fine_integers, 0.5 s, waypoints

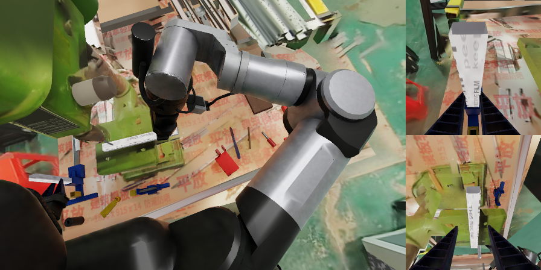R 314 -128 292, 2 34 -94, -100 10 1, 52. L 321 304 126, 90 -5 -43, -5 -100 1, 24. Camera 74 -247 843, 31 1 -95, -31 -94 -11
31415,-12809,29157,-19283,21294,3458,5166,32079,30411,12623,26279,-593,16546,2386

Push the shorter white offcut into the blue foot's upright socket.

31399,-12774,29232,-19274,21308,3465,5156,32253,30332,12201,26241,-628,16538,0
